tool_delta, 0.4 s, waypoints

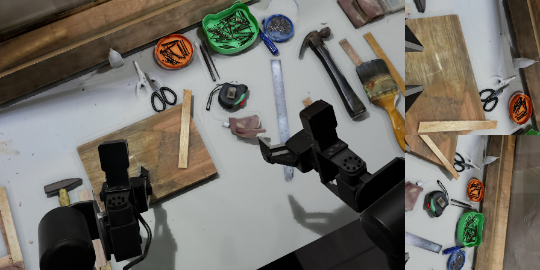R 156 775 249, -43 60 67, 83 -3 56, 107. L -155 837 153, -12 82 56, 99 4 14, 43. Camera 968, 0 96 28, 100 0 0

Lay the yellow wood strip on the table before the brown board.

L550621604488464516499
